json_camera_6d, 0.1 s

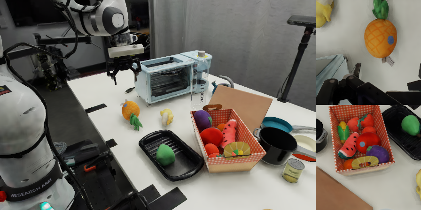R -146 -101 854, 5 87 49, -95 20 -25, 88. Camera 512, -4 -87 -50
{"arm": {"position": [-0.146, -0.101, 0.854], "rotation": [0.317, 0.454, -0.833, -0.947, 0.197, -0.253], "gripper": 0.088}}

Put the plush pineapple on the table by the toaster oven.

{"arm": {"position": [-0.145, -0.101, 0.857], "rotation": [0.317, 0.453, -0.833, -0.947, 0.192, -0.257], "gripper": 0.088}}
